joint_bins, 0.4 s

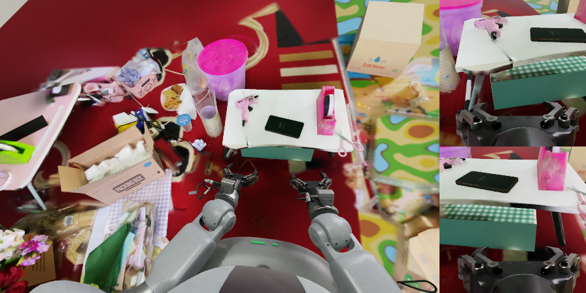R joints -70 69 2 98 26 -21 24, 478 -127 179, 82 11 -56, 13 -99 0, 96. L joints 72 -72 -4 -97 -21 20 -21, 477 113 179, 82 -11 -56, -14 -99 0, 95. Camera 118 4 1013, 46 23 -86, 17 -97 -17

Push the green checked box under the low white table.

129 129 128 127 128 128 128 255 127 128 128 129 128 129 128 255
